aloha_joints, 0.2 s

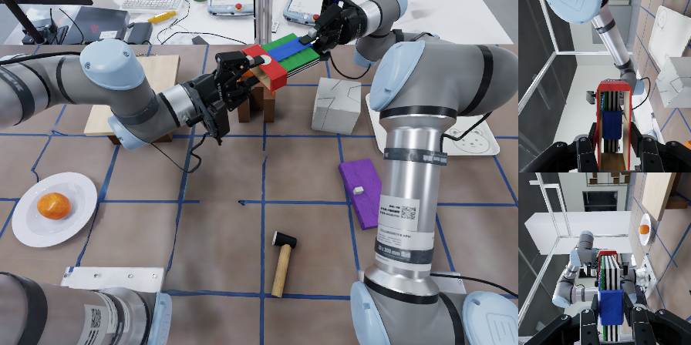R joints 84 -31 57 -207 41 89, 571 -92 319, -59 81 0, 2 2 -100, 30. L joints -92 -90 -118 -152 -38 270, 493 13 319, 58 -82 -1, -1 0 -100, 39. Camera 4 -2 725, 49 2 -87, 2 -100 -1
[-1.609, -1.564, -2.063, -2.651, -0.662, 4.705, 0.48, 1.474, -0.543, 1.000, -3.609, 0.724, 1.548, 0.37]

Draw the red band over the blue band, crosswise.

[-1.609, -1.564, -2.063, -2.651, -0.662, 4.705, 0.01, 1.488, -0.559, 1.033, -3.625, 0.711, 1.549, 0.00]
